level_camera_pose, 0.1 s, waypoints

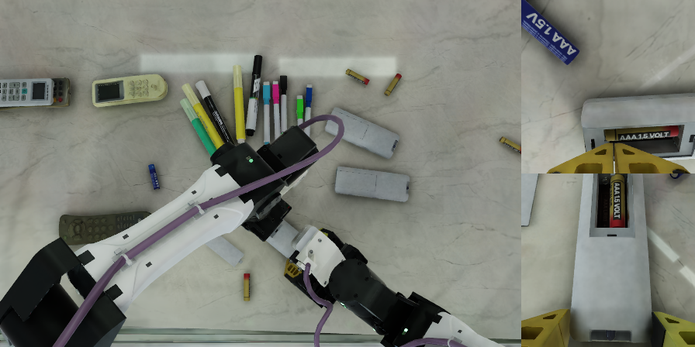R 57 832 35, -58 67 47, 63 0 77, 44. L -21 812 100, 1 100 -2, 75 -2 -66, 0. Camera 847, -1 98 20, 100 1 0
R514708259442567547563500577044 L495703275501600498575498434000

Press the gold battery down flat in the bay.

R514708259442566547563501577034 L495697275500600498576499435000
